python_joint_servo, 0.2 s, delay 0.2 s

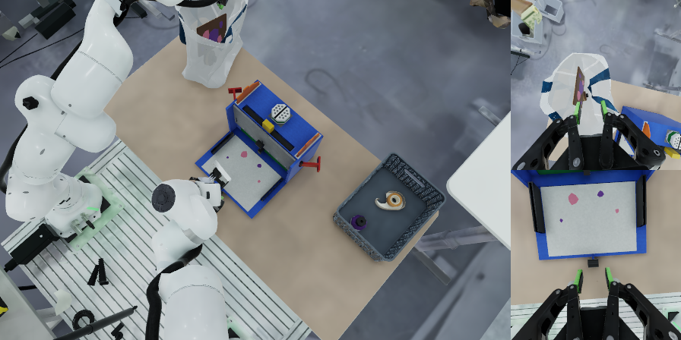R joints 54 1 2 -135 -29 143 79, 349 15 64, 38 -1 -93, -2 -100 0, 44. L joints -41 37 63 -64 -32 104 -5, 761 386 320, 33 8 -94, 27 -96 1, 42. Camera 255 -259 1183, 21 20 -96, 68 -73 0
right.servo_j([0.940, 0.016, 0.029, -2.349, -0.509, 2.497, 1.387])
right.gripper.move(0.044)
left.servo_j([-0.724, 0.652, 1.106, -1.117, -0.564, 1.822, -0.079])
left.gripper.move(0.042)

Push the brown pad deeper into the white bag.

left.servo_j([-0.840, 0.636, 1.116, -1.266, -0.564, 2.031, -0.032])
